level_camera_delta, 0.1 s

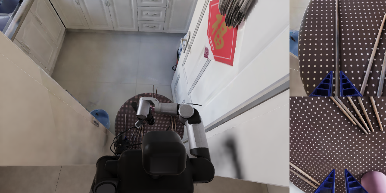R 26 1173 295, 11 99 -11, -66 16 74, 16. L -175 1269 192, -2 69 72, 100 0 3, 13. Camera 1314, -1 92 39, 100 1 0

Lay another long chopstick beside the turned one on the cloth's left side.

R500500500500500500501 L502496498499501500499
